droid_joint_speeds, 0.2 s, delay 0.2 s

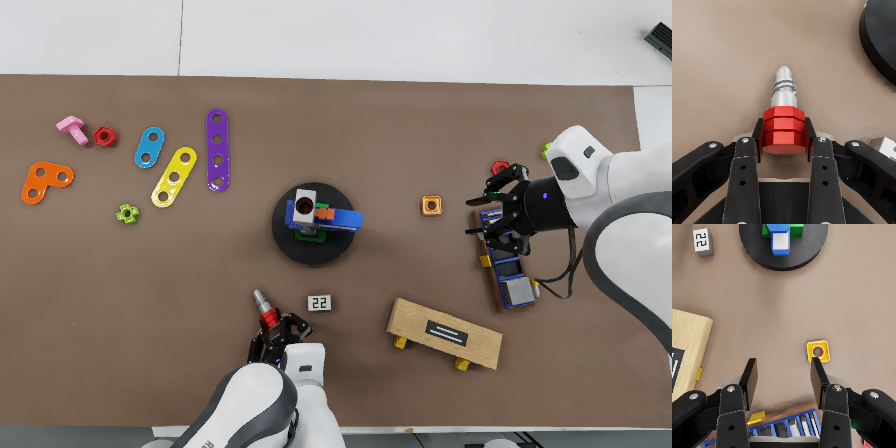R joints 5 2 1 -114 30 117 -90, 561 -241 202, 1 44 -90, 99 -9 -4, 49. L joints -41 0 -15 -145 56 132 -130, 369 131 26, 52 35 -78, 56 -83 0, 37. Camera 459 9 765, 16 -2 -99, 0 -100 2

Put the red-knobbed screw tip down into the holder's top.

[0.00, 0.00, 0.00, 0.00, 0.00, 0.00, 0.00, 0.45, 0.01, -0.39, 0.25, 0.14, -0.77, 0.08, 0.49, 0.99]
